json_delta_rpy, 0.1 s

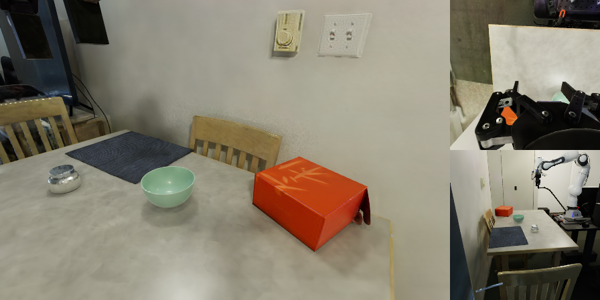R 407 -218 407, -1 -14 -99, -5 99 -14, 88. Camera 313 -445 414, 77 49 -41, 55 -83 3

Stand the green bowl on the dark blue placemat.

{"arm": {"position": {"x": 5.2, "y": 6.3, "z": -7.4}, "rotation": {"roll": 0.0, "pitch": 0.0, "yaw": 2.3}, "grip": 0.60}}
